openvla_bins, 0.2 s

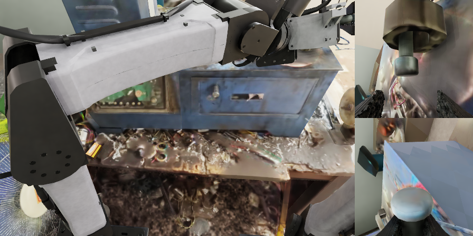R 375 -222 513, -16 -25 96, 20 94 28, 19. L 213 -170 466, 52 -30 80, 16 96 25, 52. Camera 564, -5 -65 -76

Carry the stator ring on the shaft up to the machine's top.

129 129 127 128 128 128 0 110 139 120 128 135 140 142
